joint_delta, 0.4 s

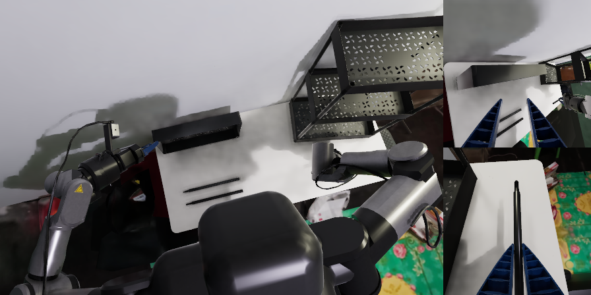R joints -49 -77 97 -106 141 -71 -106, 200 -499 75, -3 -58 -82, -100 5 0, 12. L joints -11 61 -7 -114 -87 -53 -109, 400 172 296, 44 -67 -60, -17 -71 68, 37. Camera 132 5 1160, 23 -6 -97, -24 -97 0

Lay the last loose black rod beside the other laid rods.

R487473495427499456521488 L500500500500500500500499
